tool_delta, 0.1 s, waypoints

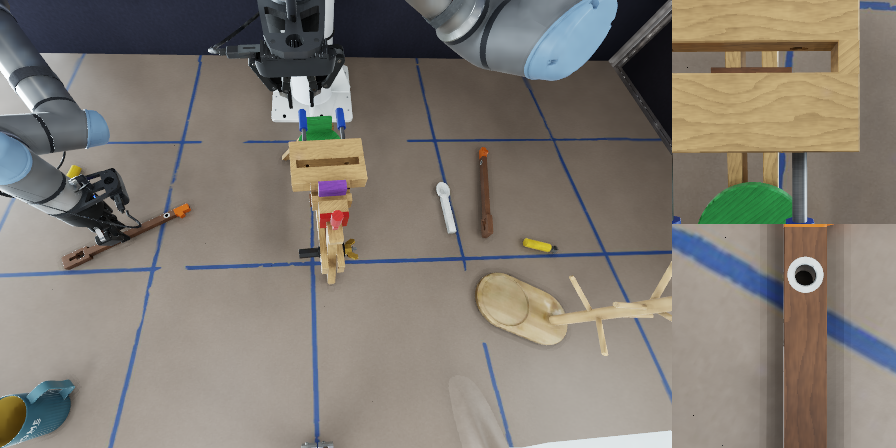R -505 676 273, 1 100 0, 53 0 -85, 36. L -43 349 391, 0 99 10, -99 1 -11, 32. Camera 703, 4 91 41, 100 -5 0

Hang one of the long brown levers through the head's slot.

R500500510501500500501 L500499500500500499499
